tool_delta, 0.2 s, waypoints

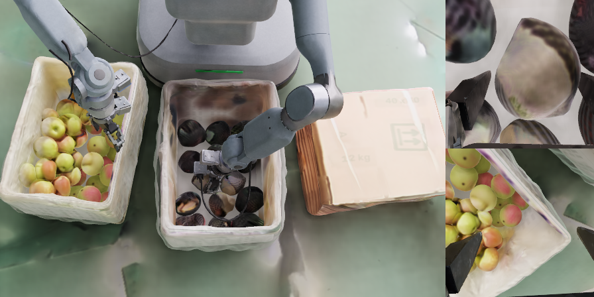R -299 1520 573, -5 98 -20, 68 -11 -72, 94. L -28 1870 556, -34 94 -4, -2 4 100, 78. Camera 1924, 2 94 34, 100 -2 0

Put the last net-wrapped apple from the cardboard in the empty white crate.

R500500500500500500499 L517498453499501500499
